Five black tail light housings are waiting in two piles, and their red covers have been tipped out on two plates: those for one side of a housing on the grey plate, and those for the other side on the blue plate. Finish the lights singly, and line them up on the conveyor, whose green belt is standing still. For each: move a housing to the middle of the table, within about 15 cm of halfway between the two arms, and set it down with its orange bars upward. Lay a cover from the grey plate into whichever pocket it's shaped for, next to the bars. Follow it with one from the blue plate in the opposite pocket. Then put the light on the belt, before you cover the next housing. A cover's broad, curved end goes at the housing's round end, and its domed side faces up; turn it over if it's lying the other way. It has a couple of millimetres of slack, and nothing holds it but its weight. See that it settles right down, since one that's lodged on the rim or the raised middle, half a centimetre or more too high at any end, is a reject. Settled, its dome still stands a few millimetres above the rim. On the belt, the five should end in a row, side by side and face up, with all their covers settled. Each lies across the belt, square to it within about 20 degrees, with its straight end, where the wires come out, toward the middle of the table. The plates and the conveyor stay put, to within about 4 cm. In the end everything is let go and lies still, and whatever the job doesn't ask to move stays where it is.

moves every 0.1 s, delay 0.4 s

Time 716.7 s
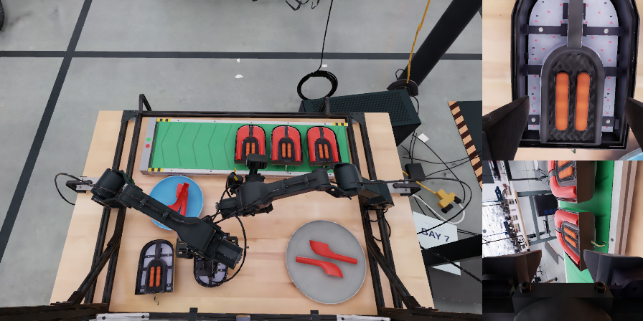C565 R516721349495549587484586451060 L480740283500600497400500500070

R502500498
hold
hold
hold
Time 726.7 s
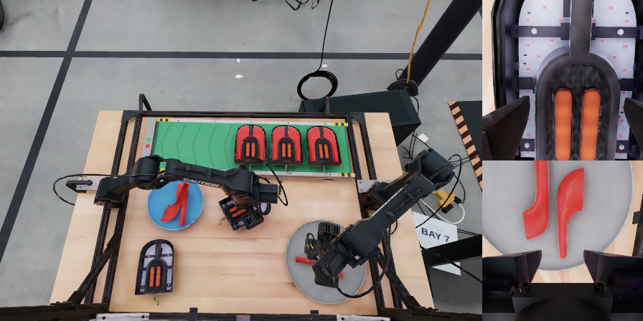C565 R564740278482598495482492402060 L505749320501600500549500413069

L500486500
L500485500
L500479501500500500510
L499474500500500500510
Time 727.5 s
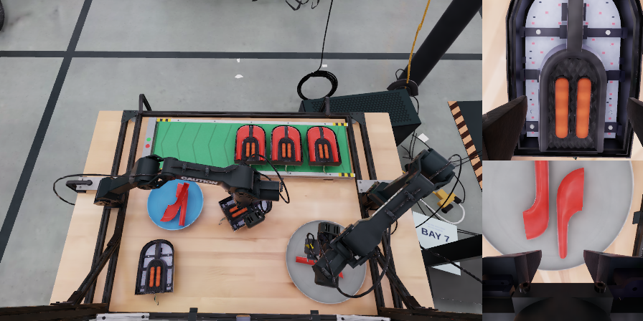C565 R564740278482598495482492402060 L505739320500600500549500413078

hold
hold
L500499500
L500496500500501498500
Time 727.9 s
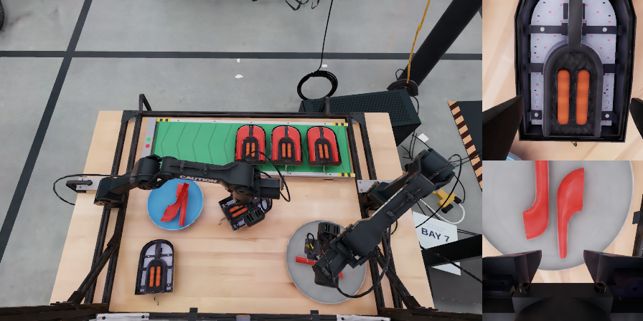C565 R564740278482598495482492402060 L505738320500600500549500413079

L500492501499502495500
L499488501499502493500
L498485501499503492500
L497482502499504491500
L495480503499505489500
L493478502499505487500
L491477502499506486500
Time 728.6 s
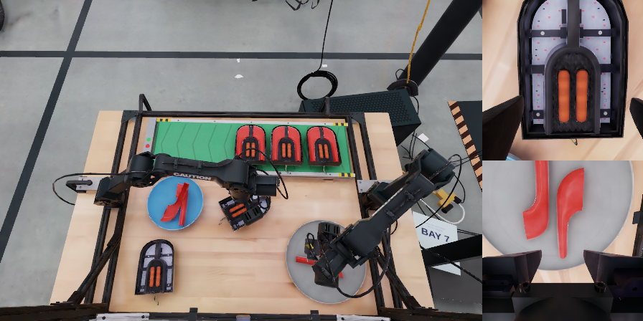C565 R564740278482598495482492402060 L505733321508600499547496412079

L488477503500506485500
L485477504501507484500
L483478503501507483500
L480479503502507482500
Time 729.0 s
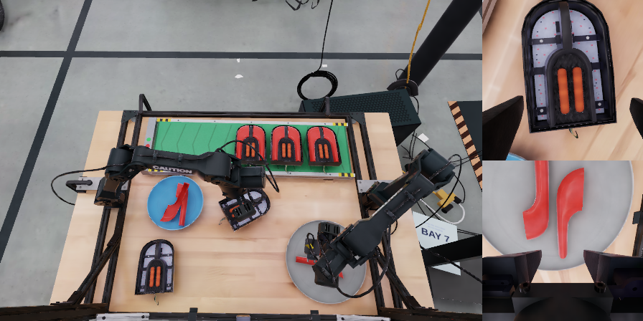C565 R564740278482598495482492402060 L503725321525597496539487409079

L478481503502507482500
L477483503503507481500
L475487503504507481500
L474490503504506481500
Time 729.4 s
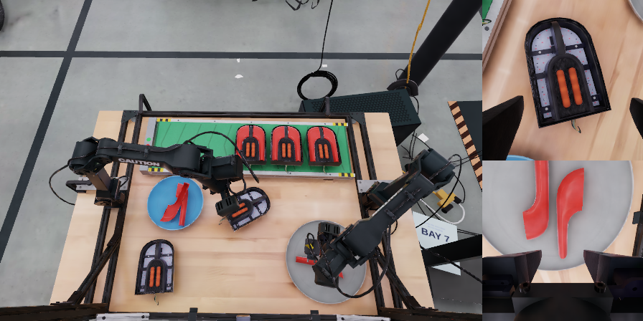C565 R564740278482598495482492402060 L496716323546588494526480406079

L474493502505506482500
L474495502505505482500
L474498502506505482500
L475501502506505483500
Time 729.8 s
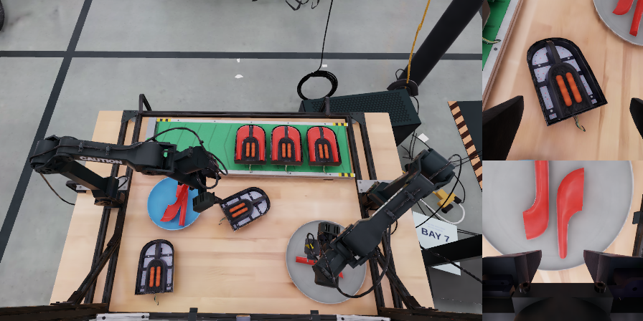C565 R564740278482598495482492402060 L486710324567573492512479403079

L477503501506504484500
L479505500506503485500
L481506500506503486500
L483507501506503488500
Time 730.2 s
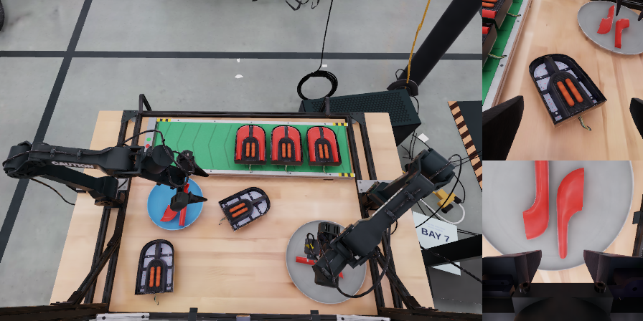C565 R564740278482598495482492402060 L476709325583555492500485401079

L486506501505502489500
L489505500504502491500
L491504500503501492500
L494504500503501494500
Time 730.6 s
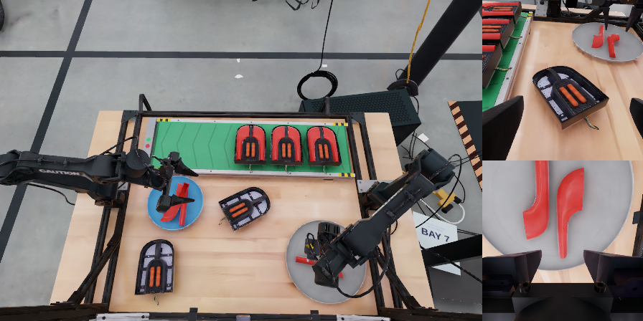C565 R564740278482598495482492402060 L469711325592538492493494400079

L496502500502500497500
hold
hold
hold
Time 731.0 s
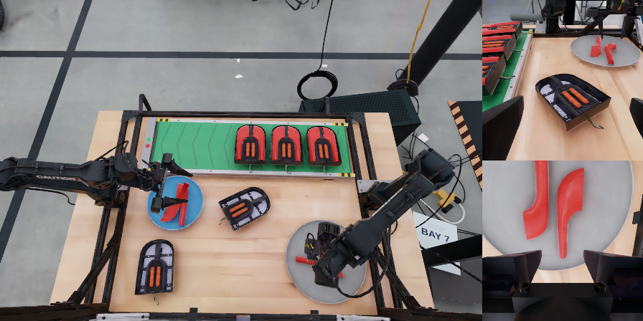C565 R564740278482598495482492402060 L465712325595528491491499400079

hold
hold
hold
R498509500499500500495
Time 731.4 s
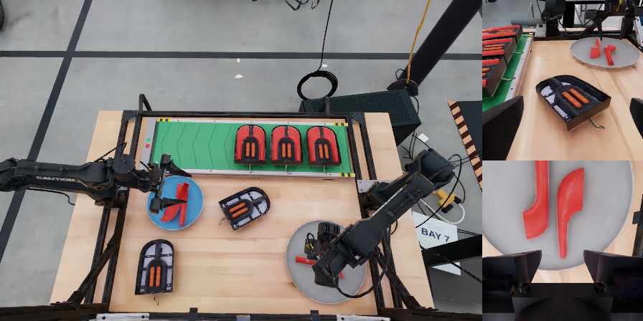C565 R564740278482598495482492402060 L464712325596528491491500400079

R496517500498500500495
R496521499497500499492
R496520499496500499492
R497517498498499500492
R497515498499499500492
R497513498500500500492
R497514499500500500492
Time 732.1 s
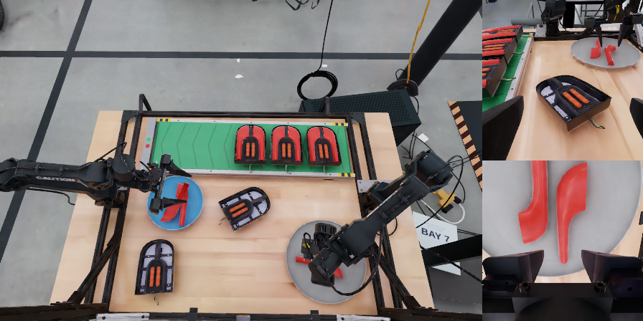C565 R562747278483598492481488402050 L464712325596528491491500400079

R498509499500500500495
R499505500
R500502500
R500502499
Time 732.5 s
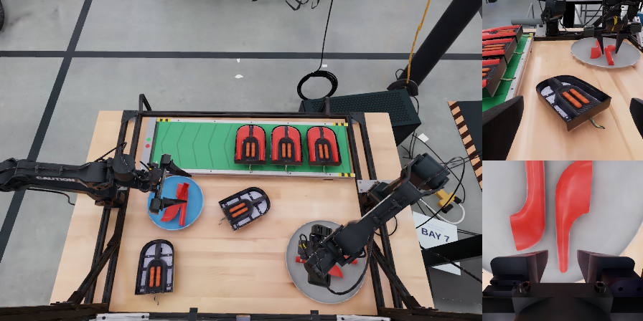C565 R561753278483598491482488402039 L464712325596528491491500400079

R500502499
R499503500
R499501500500500500495
R500501500500500500495
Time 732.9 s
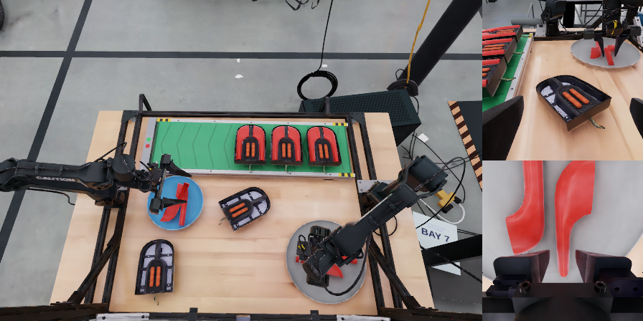C565 R561754278483598491482488402037 L464712325596528491491500400079

R500500499500500500492
R500500500500500500492
R500500499499500500492
R500500499499500500492
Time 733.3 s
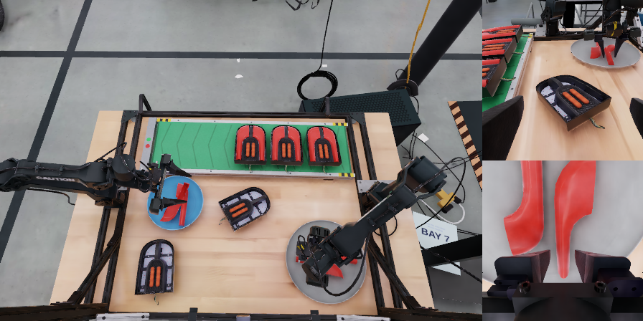C565 R561755278483598491482488402032 L464712325596528491491500400079

R500499500500500500492
R500500501500500500492
R500500500500500500492
R500500500500500500495
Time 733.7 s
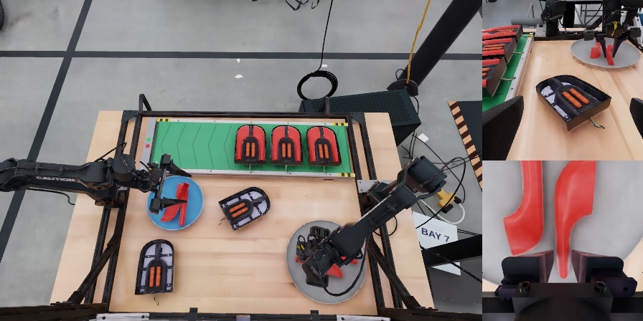C565 R561755278483598491482488402021 L464712325596528491491500400079

R500500500500500500495
R500497500500500500506
R500494500
R500492500
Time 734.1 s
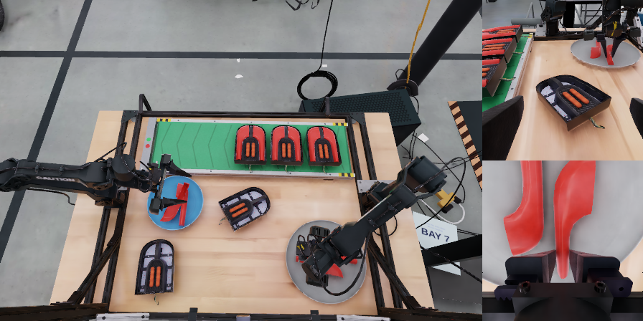C565 R561755278483598491482488402018 L464712325596528491491500400079

R500492500
R500479500
R501467500
R500460500
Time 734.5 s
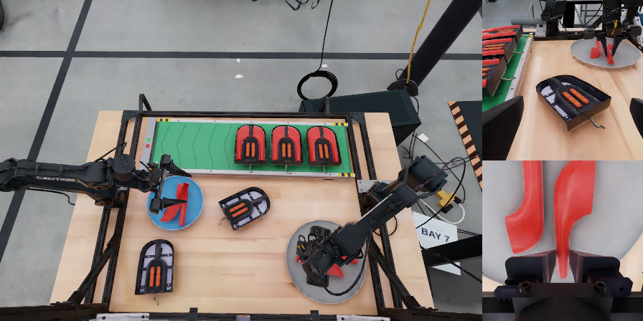C565 R561753278483598491482488402018 L464712325596528491491500400079

R501462501
R500461501
R501461501
R501477501
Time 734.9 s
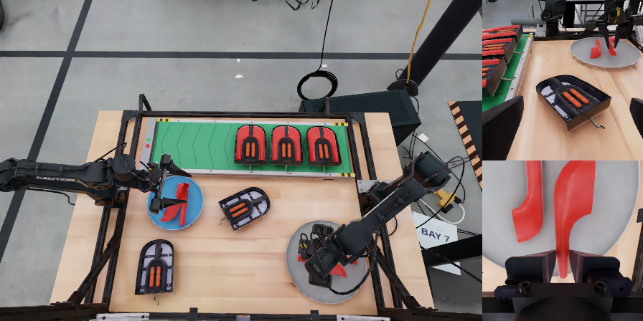C565 R561742278483598491481488402018 L464712325596528491491500400079

R500492500
hold
hold
hold
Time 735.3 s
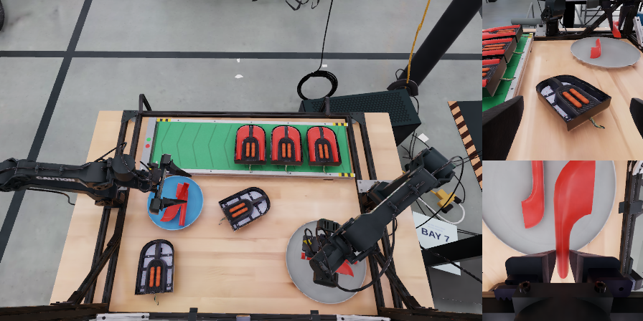C565 R561729278483598491482488403018 L464712325596528491491500400079

hold
R498500500
R494499501500498500500
R487499502501496501500
R479498503501494501500
R473498506502493501500
R468499509502491502500
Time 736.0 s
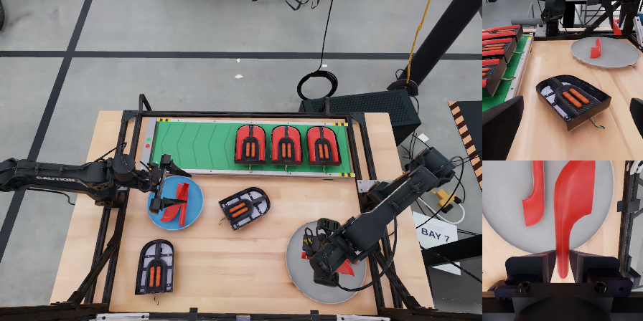C565 R560729278483598491482488402018 L464712325596528491491500400079

R463499512502490502500
R458500516502489502500
R455501520503488502500
R454503525503488503500
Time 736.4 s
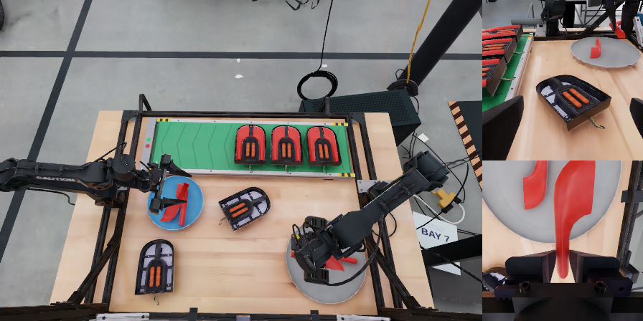C565 R550728280482598491492489401018 L464712325596528491491500400079

R454504530503487503500
R455505534503487503500
R456507537504487503500
R458508540504487503500
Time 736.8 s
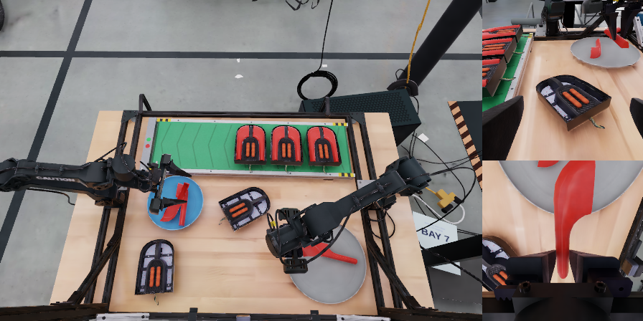C565 R532729288482598490509492401018 L464712325596528491491500400079

R461509542504488503500
R466509542503489502500
R471510541503490502500
R476510538503490502500
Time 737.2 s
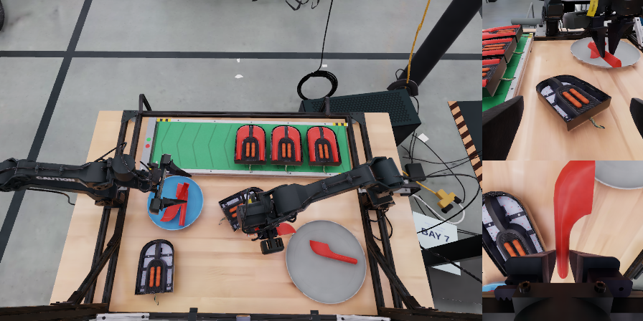C565 R514732302480597490527496404018 L464712325596528491491500400079

R480509534503492502500
R485506528502493502500
R490505522502495502500
R494503513501497501500
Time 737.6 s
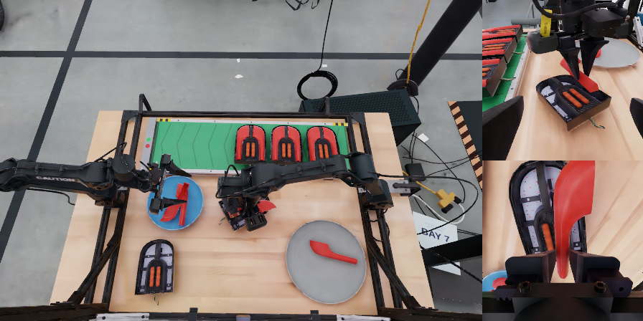C565 R502737319479597490540500409018 L464712325596528491491500400079

R498501505
hold
hold
hold
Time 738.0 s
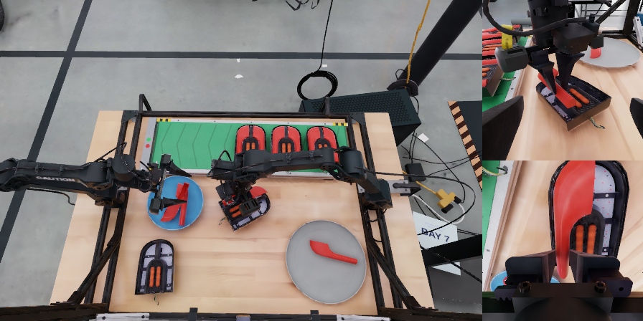C565 R497739328477597490548502412018 L464712325596528491491500400079

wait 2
R500505500502500500500
R501511499503500500500
R500510499
R499506499
R499505500
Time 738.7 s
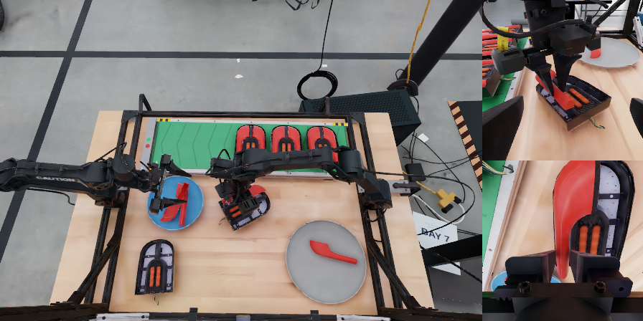C565 R497739328478597490548502412018 L464712325596528491491500400079

R500506500
R500507500
R500506499
R499505499
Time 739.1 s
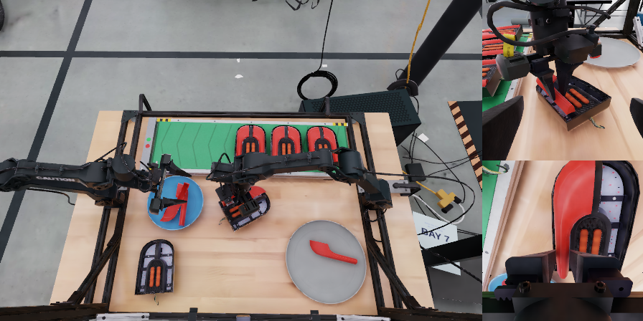C565 R497742327477597493548505412018 L464712325596528491491500400079

R498504498
R497503499
R497501498
R498499499
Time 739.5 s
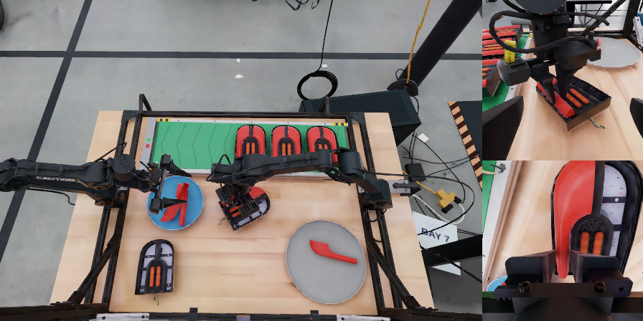C565 R497745327477597493548505412018 L464712325596528491491500400079

hold
R500501500500500500514
R500501500500500500508
hold
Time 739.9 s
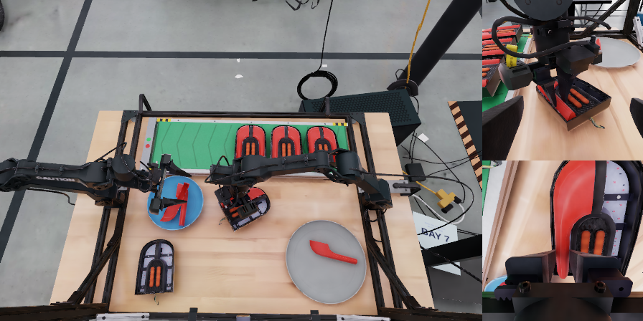C565 R496745327477597493548505412018 L464712325596528491491500400079

hold
hold
hold
hold
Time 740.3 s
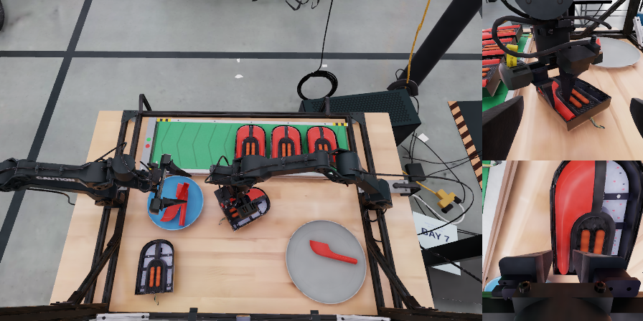C565 R496745327477597493548505412026 L464712325596528491491500400079

R500495500
R500490500
R500486500
R501486500
R500476500500500501534
R501466500500500500534
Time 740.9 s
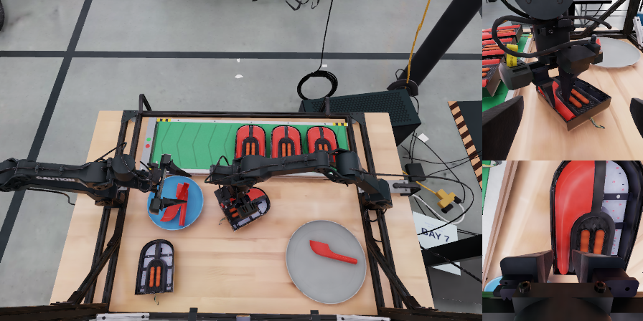C565 R496744327477597493548504412026 L464712325596528491491500400079

R501476500500500500522
R500492500
hold
hold
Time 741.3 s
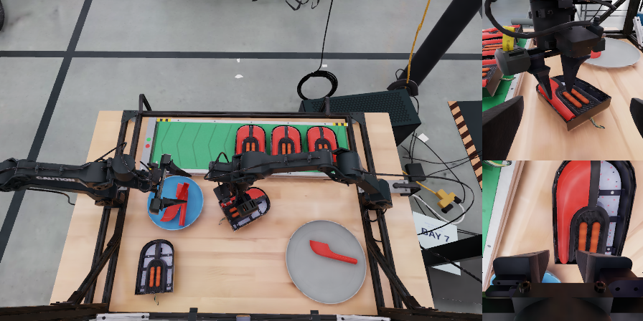C565 R496735327477597493548505412056 L464712325596528491491500400079

hold
hold
R501497500500499501500
R503493500501498502500
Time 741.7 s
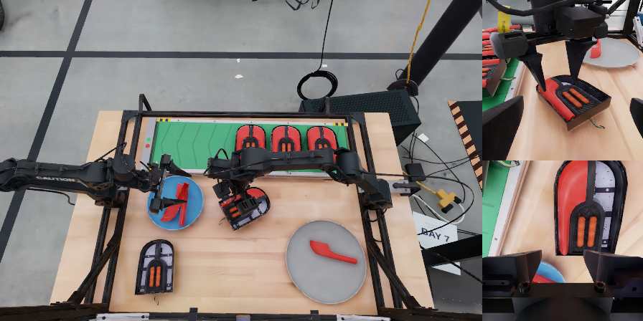C565 R496733327478597492548504412059 L464712325596528491491500400079

R506487500502496504500
R510482500503493506500
R514476499504491508500
R518473499505490509500
R523470499507489510500
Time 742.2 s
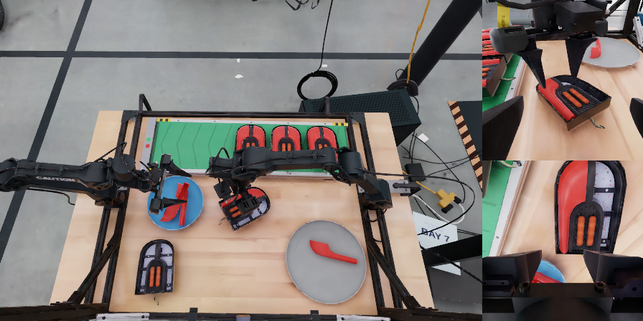C565 R497730327475597493550506413059 L464712325596528491491500400079

R527470498508487511500
R530470499509486512500
R534472500509486513500
R537475499510486514500
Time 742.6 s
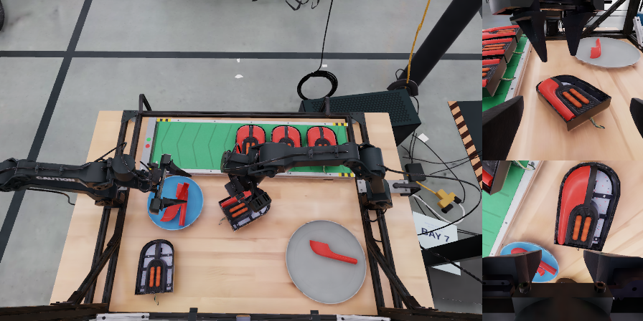C565 R504719326464593494560518422059 L464712325596528491491500400079

R540480500512486514500
R541485500513487514500
R541489500513487514500
R540495501513488513500
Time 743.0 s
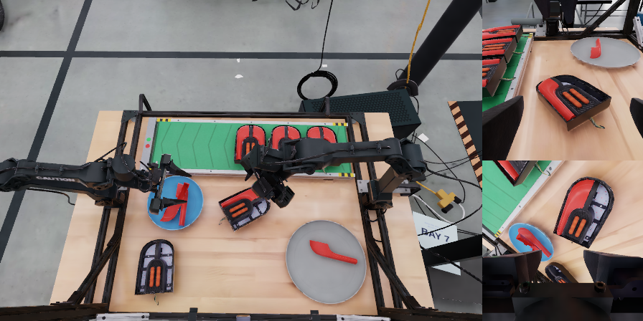C565 R517707326448586496569539438059 L464712325596528491491500400079

R538499501513489513500
R535503501513489513500
R532507501513490512500
R528510502512492511500
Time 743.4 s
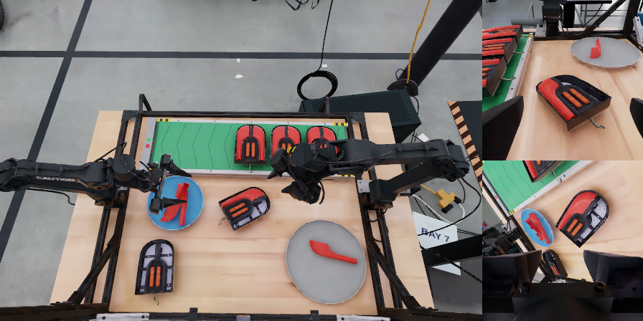C565 R533702326433574499568561460059 L464712325596528491491500400079

R524511502511493510500
R520511502510494509500
R516511501509495508500
R511510500508496506500
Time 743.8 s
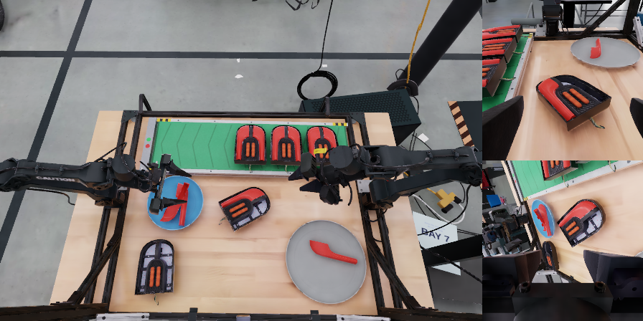C565 R546704327421562500561577482059 L464712325596528491491500400079

R508507501506498504500
R505505501503499503500
R502503500
hold
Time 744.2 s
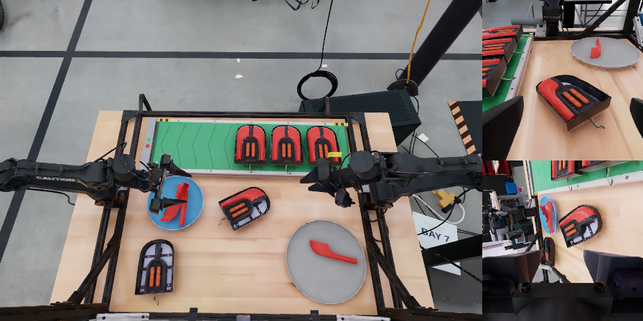C565 R552708327415552500552585497059 L464712325596528491491500400079

hold
hold
hold
L501501500499500501500
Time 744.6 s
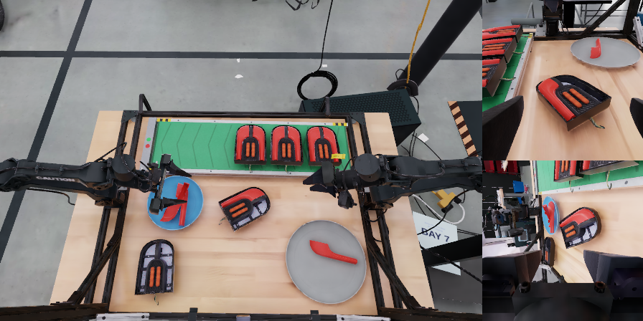C565 R553709327413550501550587500059 L464712325596528491491500400079

L502504500496499504500
L503507500492497508500
L503512501488494514500
L503515501486492518500
L502517501484489520500
L500520501484487523500
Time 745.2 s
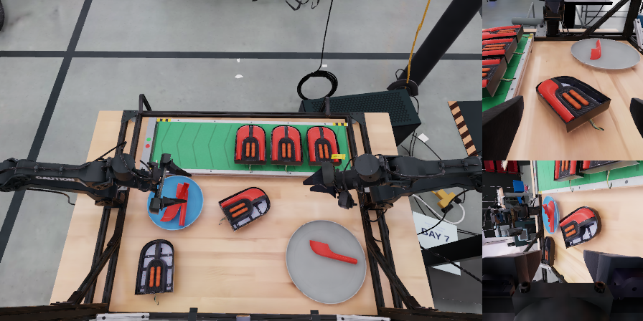C565 R553709327413550501550587500059 L465713325595531491493495400079

L498522501484484526500
L496520502485481526500
L493520502487479526500
L491518502489478526500
